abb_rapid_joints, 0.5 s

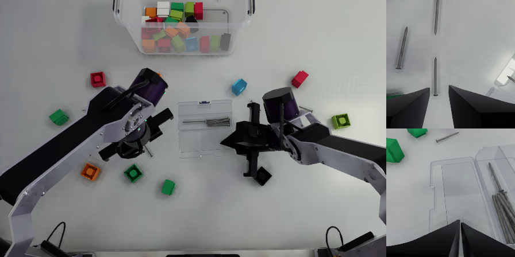R joints 24 105 39 4 -36 -51, 267 -62 14, 10 68 -72, 99 -12 2, 0. L joints -31 104 65 -52 0 -64, 262 127 52, -1 0 -100, 54 -84 0, 20. Camera 119 6 751, 24 1 -97, -3 -100 -2
T_ROB_R: MoveAbsJ [23.9,105.2,39.1,3.8,-35.9,-51.3], vmax, fine, tool0;
T_ROB_R: g_MoveTo 0.0;
T_ROB_L: MoveAbsJ [-31.1,103.7,65.5,-51.9,0.0,-64.4], vmax, fine, tool0;
T_ROB_L: g_MoveTo 20.3;

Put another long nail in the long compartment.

T_ROB_R: MoveAbsJ [23.7,105.7,38.6,3.2,-35.5,-51.1], vmax, fine, tool0;
T_ROB_R: g_MoveTo 0.4;
T_ROB_L: MoveAbsJ [-29.4,107.6,60.3,-42.7,0.4,-62.1], vmax, fine, tool0;
T_ROB_L: g_MoveTo 20.8;
